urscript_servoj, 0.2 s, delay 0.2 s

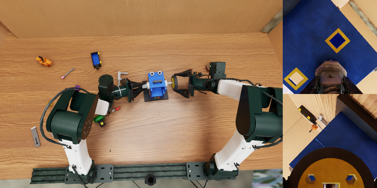R joints -6 115 58 -7 -68 70, 390 -142 88, 27 89 -36, -72 -6 -69, 71. L joints -14 120 42 59 57 -120, 374 19 89, 31 -93 -18, 72 10 69, 18. Camera 62 39 785, 37 -2 -93, -3 -100 1
servoj([-0.1061, 2.0091, 1.0074, -0.1184, -1.1819, 1.2284]) # right
rq_move(53) # right
servoj([-0.2424, 2.0965, 0.7323, 1.0238, 0.9873, -2.0861]) # left
rq_move(204) # left

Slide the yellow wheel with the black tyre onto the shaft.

servoj([-0.1011, 2.0055, 1.0025, -0.1073, -1.1782, 1.2476]) # right
rq_move(167) # right
servoj([-0.2527, 2.1038, 0.7416, 1.0216, 0.9828, -2.0861]) # left
rq_move(234) # left
